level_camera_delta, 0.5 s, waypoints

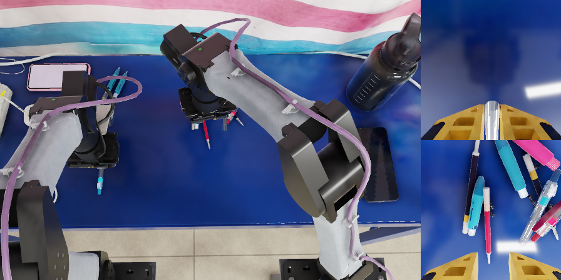R 1 788 331, 0 100 4, 98 -1 19, 21. L -217 814 239, 1 100 0, 100 -1 0, 8. Camera 847, 1 94 33, 100 -1 0

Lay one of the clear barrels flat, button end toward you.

R492518494495500500499 L499500501502499500492
